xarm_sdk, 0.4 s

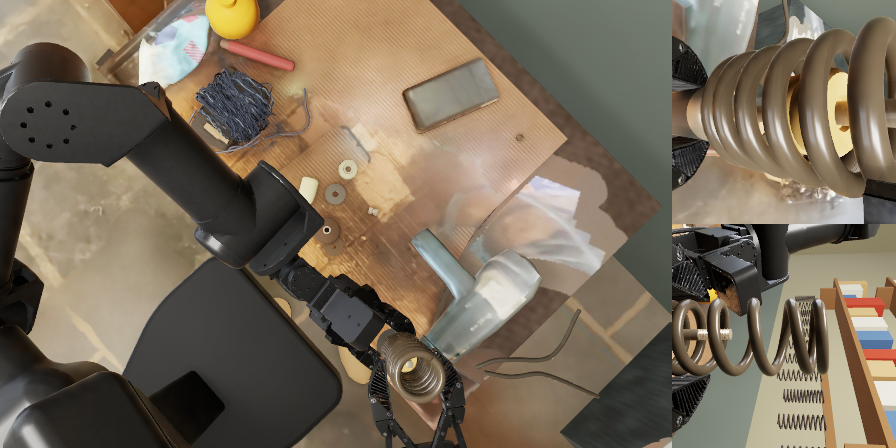R 346 -160 289, 55 84 1, 84 -55 1, 59. L 345 -165 120, 12 -79 -60, -99 -15 0, 37. Camera 347 -32 1061, 6 7 -100, 73 -68 0
right.set_servo_cartesian([346.4, -159.8, 288.7, 62.9, -89.4, 173.9])
right.set_gripper_position(478)
left.set_servo_cartesian([344.5, -164.8, 120.0, 179.8, -53.4, -81.2])
left.set_gripper_position(297)

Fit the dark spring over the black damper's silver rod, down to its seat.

right.set_servo_cartesian([344.6, -158.9, 280.1, 39.7, -89.7, 197.2])
right.set_gripper_position(144)
left.set_servo_cartesian([344.4, -164.9, 120.1, 179.9, -53.4, -81.2])
left.set_gripper_position(0)
